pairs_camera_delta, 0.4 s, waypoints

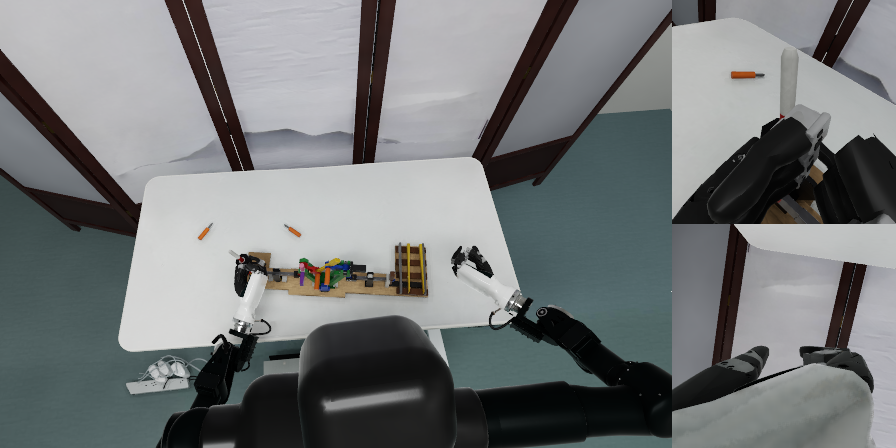R 334 61 1013, 12 -70 70, -98 3 20, 25, tips -18 140 185, -14 180 189, -25 143 149, -46 148 144, -68 151 138. L -262 111 1132, -41 -53 75, 78 -62 -1, 39, tips 44 113 190, 44 189 193, 49 130 149, 69 135 140, 89 138 130. Camera 1143, 0 -47 -88

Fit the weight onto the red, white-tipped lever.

R: position x=+0 y=+0 z=+0 grip=+2 thumb thumb_x=+0 thumb_y=+0 thumb_z=+0 middle middle_x=+0 middle_y=+0 middle_z=+0 | L: position x=+1 y=+2 z=+2 rotation rx=-0.3 ry=+0.1 rz=+0.2 grip=-39 thumb thumb_x=+0 thumb_y=+0 thumb_z=+0 index index_x=+0 index_y=+0 index_z=+0
